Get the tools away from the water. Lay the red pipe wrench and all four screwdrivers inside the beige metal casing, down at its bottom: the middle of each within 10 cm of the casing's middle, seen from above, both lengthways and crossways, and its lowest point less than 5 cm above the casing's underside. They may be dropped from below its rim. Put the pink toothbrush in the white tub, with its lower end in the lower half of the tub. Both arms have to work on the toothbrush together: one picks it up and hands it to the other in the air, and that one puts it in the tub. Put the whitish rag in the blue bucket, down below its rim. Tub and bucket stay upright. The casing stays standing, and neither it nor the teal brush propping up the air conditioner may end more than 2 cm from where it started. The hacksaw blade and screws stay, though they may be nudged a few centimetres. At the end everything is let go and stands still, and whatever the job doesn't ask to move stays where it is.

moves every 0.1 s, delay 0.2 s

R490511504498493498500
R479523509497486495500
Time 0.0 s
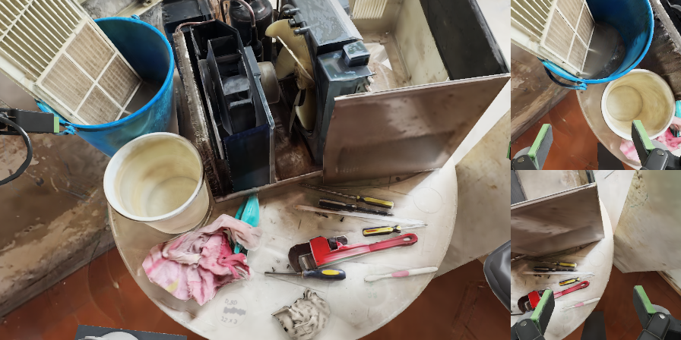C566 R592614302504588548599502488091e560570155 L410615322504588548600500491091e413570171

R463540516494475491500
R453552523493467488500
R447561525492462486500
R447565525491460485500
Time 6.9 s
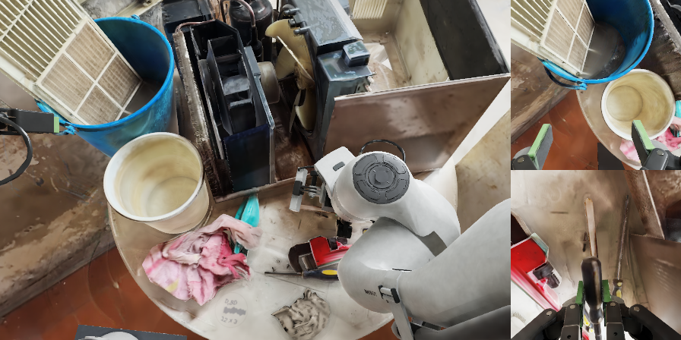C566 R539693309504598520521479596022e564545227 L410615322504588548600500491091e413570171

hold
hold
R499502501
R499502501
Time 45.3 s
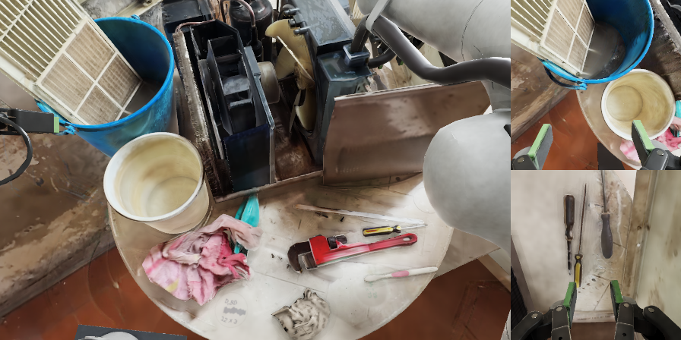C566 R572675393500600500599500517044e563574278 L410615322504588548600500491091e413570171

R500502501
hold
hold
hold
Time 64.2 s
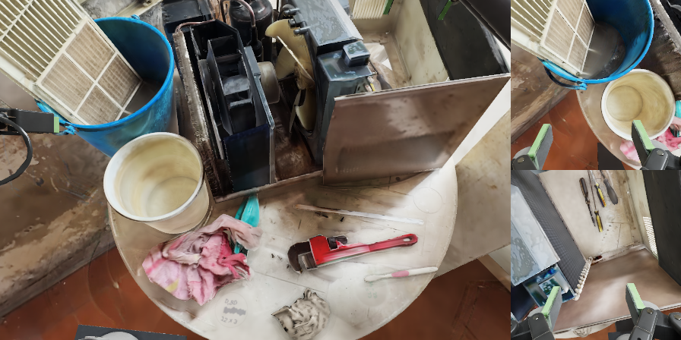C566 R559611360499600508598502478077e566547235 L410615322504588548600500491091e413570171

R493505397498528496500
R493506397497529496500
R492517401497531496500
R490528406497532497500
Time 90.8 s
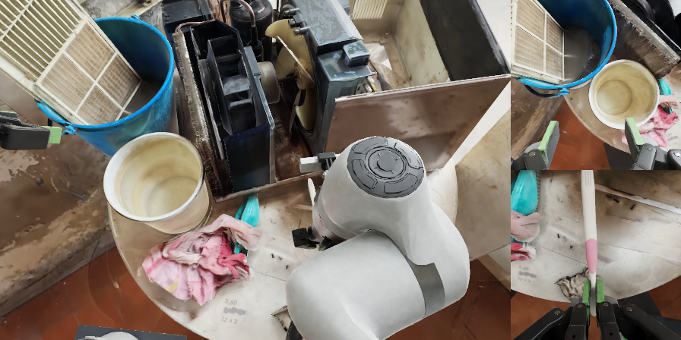C566 R521664285493600504597505524010e575550185 L417613318527585544588497453073e398575170

R459473513516463512491 L536485479506545491489
R456473512516463514491 L535484479506545491493
R454473512517465516491 L534484478505545491489
R453473512517466517491 L534483479505545491494
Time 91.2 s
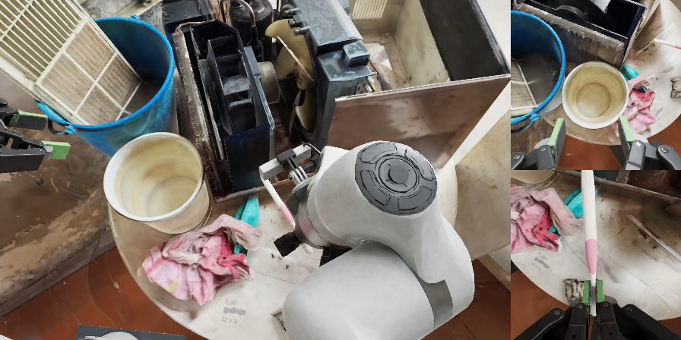C566 R509656287479597512579510561010e583551186 L427610312550581531559494419060e381579174

R452473512518468519491 L535485479505546491489
R452473512519469521491 L536486479505546491493
R453475512519471521491 L542496479505544492489
R455478511519473521491e525499554 L547504479504542493494
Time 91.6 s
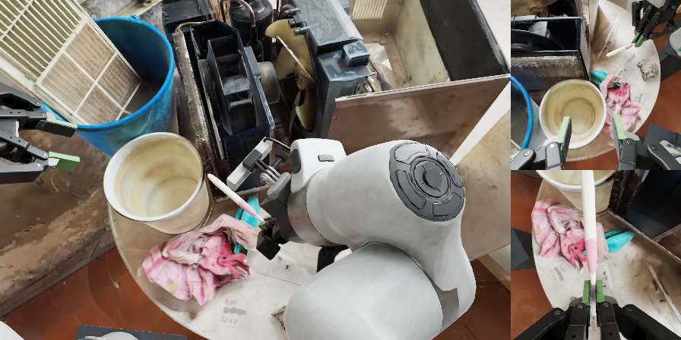C566 R494646290455588516550510586010e593551193 L437607305565576508517496402047e366581185

R463484510516479517491e518500551 L543512484502530495500
R471488511513484513491 L537517488501519496500
R483493512510491507491 L522513494500510497500
R490495513507496503491 L512508498501504498500
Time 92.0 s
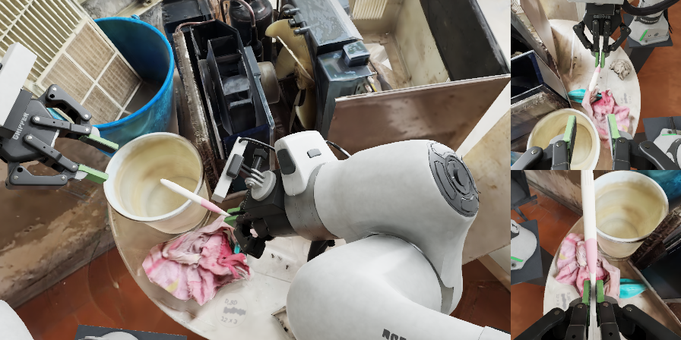C566 R482640290433573513525505597010e601552205 L449609299568572487483499402040e357580198

R496497512505500501491 L505504501501501497500
R498498512504501500491 L504501502501500497500
R499498512504502499491 L504501502
R499498512504502499491 L504501502
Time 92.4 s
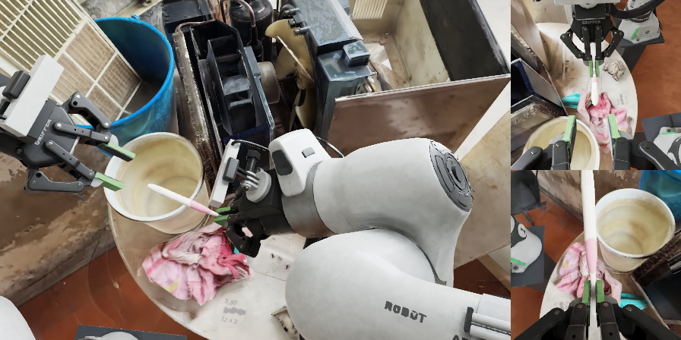C566 R479639290430571512520504598010e604553211 L451611298567572484479498402040e356579201

R499499510503502499491 L503502501
R499501507 L502502501
R499502504
R499502502
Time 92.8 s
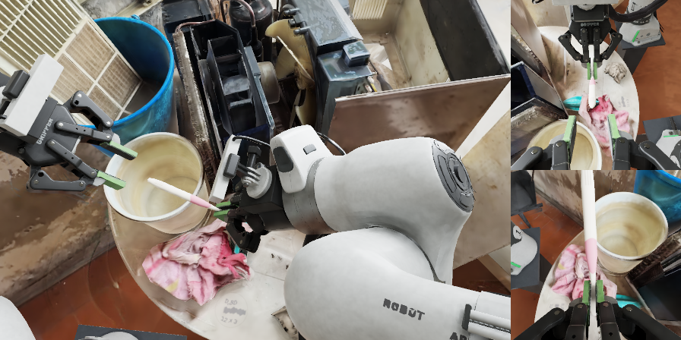C566 R480638293430570515522501598010e603552211 L453611298569571485479499402040e356579201

hold
hold
hold
R500499498
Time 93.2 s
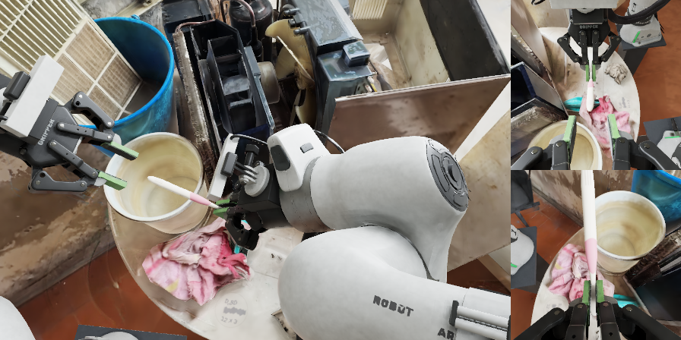C566 R479639293431571515522500598010e602552212 L452611298569571485479500402040e356579200

hold
hold
hold
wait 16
L506506499
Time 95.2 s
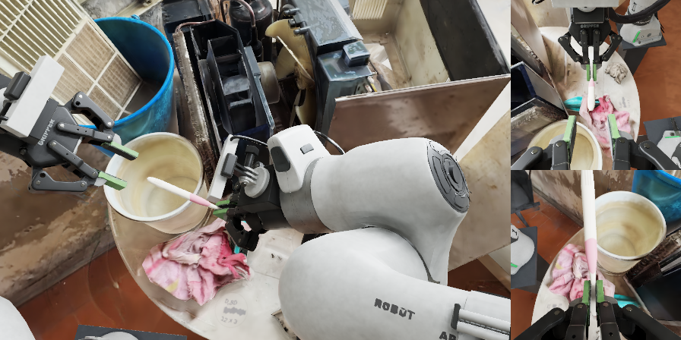C566 R479639293431571515522500598010e602552211 L453611298569571485479500402040e356579200

L512512499
L518518498
L520520497
L517516497
L515513497
L514511498
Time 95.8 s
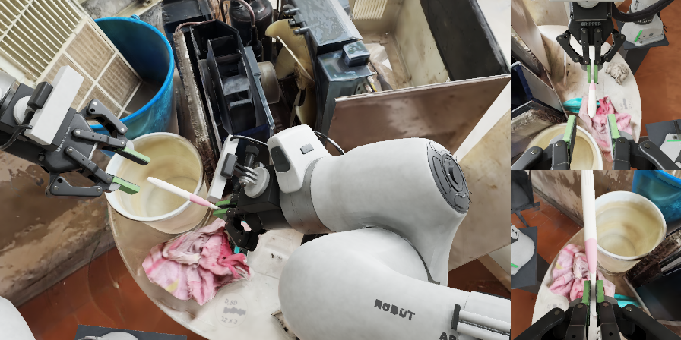C566 R479639293431571515522500598010e602552211 L457616298569571485480499402040e357578201

L513509498
L512507498
L511506498
L511506498
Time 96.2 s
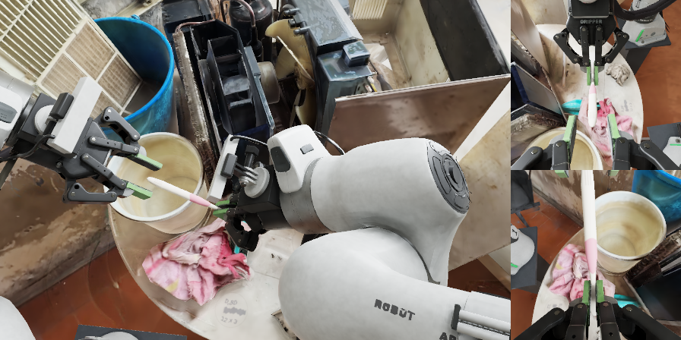C566 R479639293431571515522500598010e602552211 L459619297569571485480499402040e357577201

L511507498
L511507498
L510505498
L508503498
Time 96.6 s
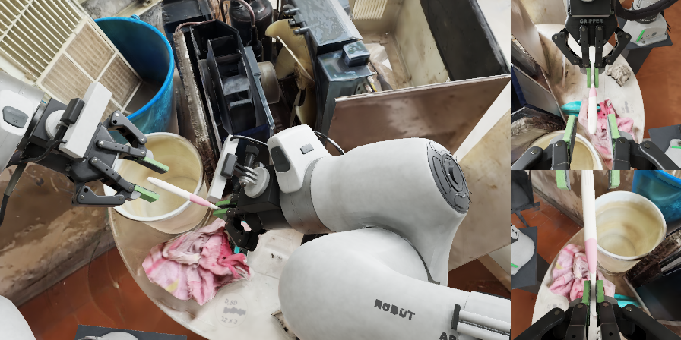C566 R479639293431571515522500598010e602552211 L461621297569571485480499402040e357577202

L506501499
L505500499501501499460
L505500499501501499460
L505500499501501499464
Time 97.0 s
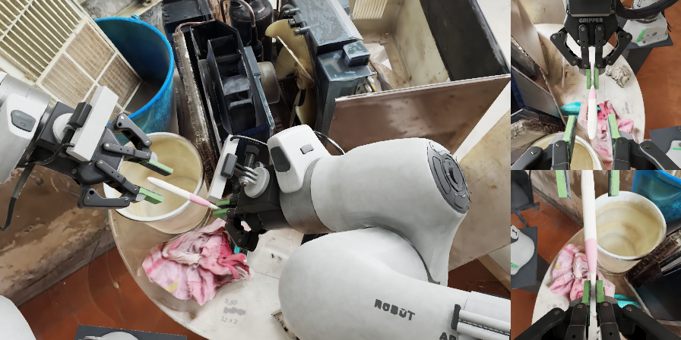C566 R479639293431571515522500598010e602552211 L462622297568571485480499402037e357577202

L504500499501501499473
L503499499500501500482
L502499499500500500489
L501499499500500500489
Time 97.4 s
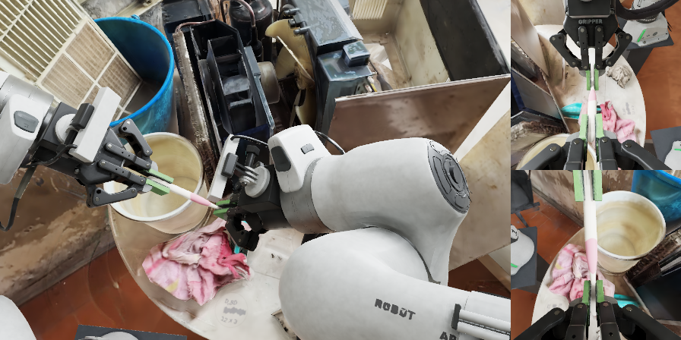C566 R479639293431571515522500598010e602552211 L463622297569571485479500402012e357577203

L501499499500500500489
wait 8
R499499500500499500540
R499499500500499500540
R499499500500499500539
R500499501500500500529
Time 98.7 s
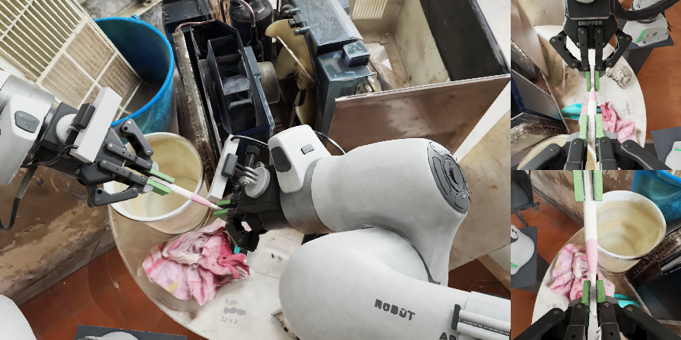C566 R479639293431571515522500598021e602552211 L463622296569571485478500402011e356577203

R500499501500500500519 L497501501
R500500501500500500510 L497501502
L497502502
L497502502
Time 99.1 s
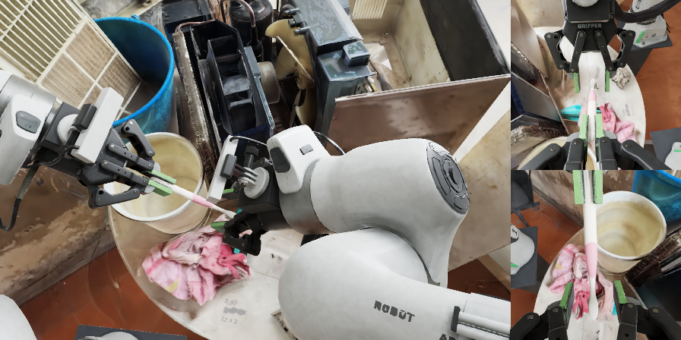C566 R479639293431571515522500598050e602552211 L464621296569571485478500402011e356577204

L497502501
L497502501
L497502501
L498502501
L498502500
R512489500
R523479498
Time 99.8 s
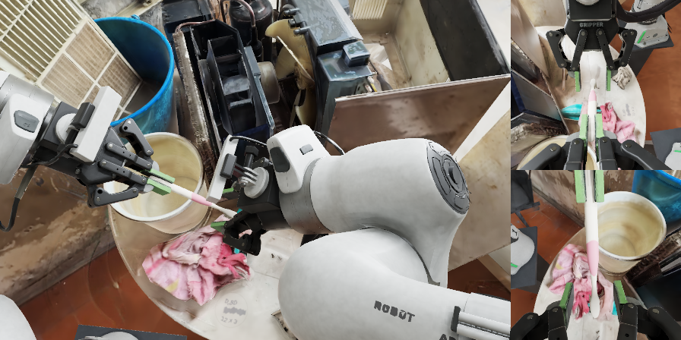C566 R479639293431571515522500598051e602552210 L463622296569571485480500402011e356577203

R542466502498507499500
R556456506496513498500
R568453514494523496500 L491494502501501501490
R575454521493529494500 L483487504502501502490
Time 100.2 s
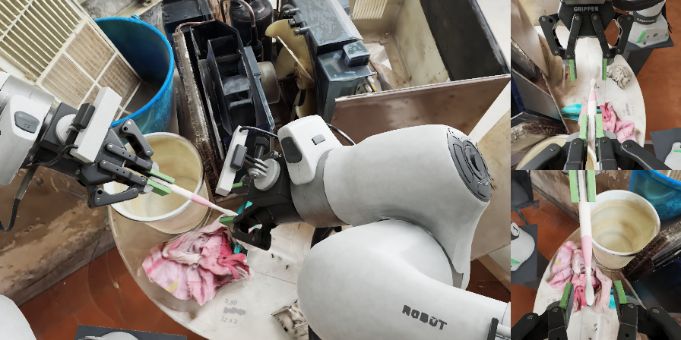C566 R487632295433572516525501597051e604555200 L463622296569571485480500402011e356577203

R579460524491534493500 L470488510507503512490
R580465525490537491500 L459490515511504521490
R582472520489538491507 L456497519515505529490
R584478516489539490507 L457503520516505534490
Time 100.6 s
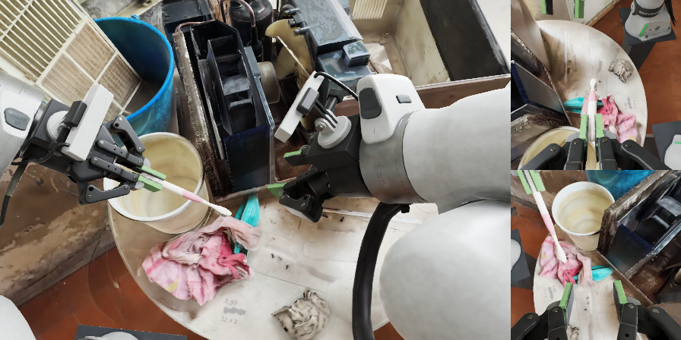C566 R510619302444578530553506585051e600561178 L457621299563577489479504402011e358577201

R586486507489539490514 L459513522517505537490
R588492500489539490510 L460519523516505538490
R589498492489538491518 L464535524514505536490
R589501487489538491511 L468550525513505533490
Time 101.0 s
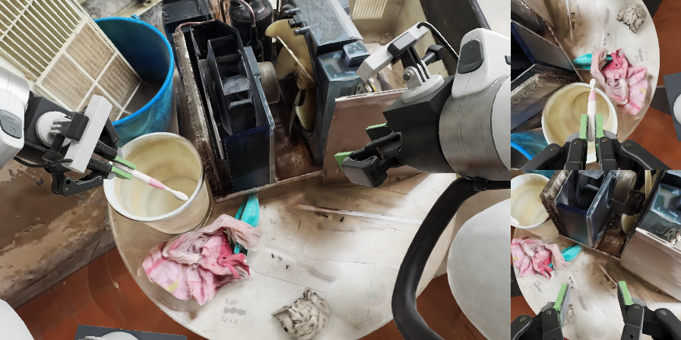C566 R537613306465586538581507558067e587564165 L444624305534594506472516405011e363573198

R583503484490536491517 L482566522508504522490
R577503484491534492509 L493576518504503513490
R560503487493527493511 L501580515501502506490
R546503489494521495500 L503582514500501503490
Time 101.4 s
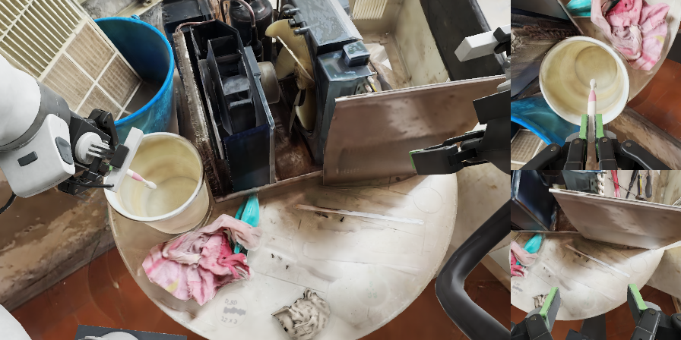C566 R563614302487592538597504525088e574567158 L437639312509598517464519408011e371566199

R525502493495513497500 L503576513
R511501496497508498500 L502571513
R502500498498504498500 L501557512
R499500499498503498500 L500546511
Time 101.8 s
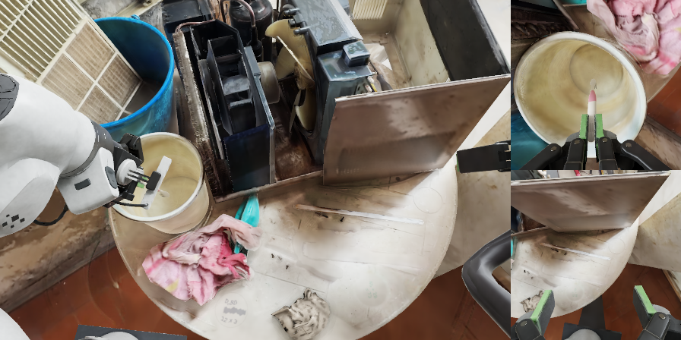C566 R575614300496593536600501509091e567568157 L439662315508598517463519409011e378558206

R499500499498502499500 L499536510
R499500499498502499500 L500530509
L500521507
L501513505e506494521
